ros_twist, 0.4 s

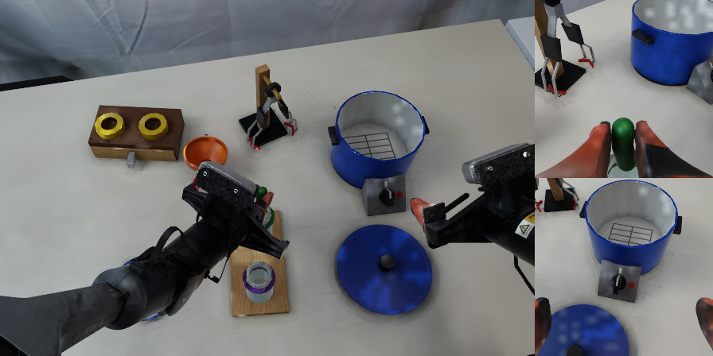R 236 -266 196, 76 11 -65, 14 -99 -1, 99. L 327 -21 122, 63 -63 -46, -71 -70 -1, 14. Camera -9 39 743, 50 -11 -86, -21 -98 0

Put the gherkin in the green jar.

right_twist: {linear: {x: 0.000, y: 0.000, z: 0.000}, angular: {x: 0.00, y: 0.00, z: 0.00}}
right_gripper: {position: 0.100}
left_twist: {linear: {x: -0.011, y: 0.006, z: -0.032}, angular: {x: 0.00, y: 0.00, z: 0.01}}
left_gripper: {position: 0.011}
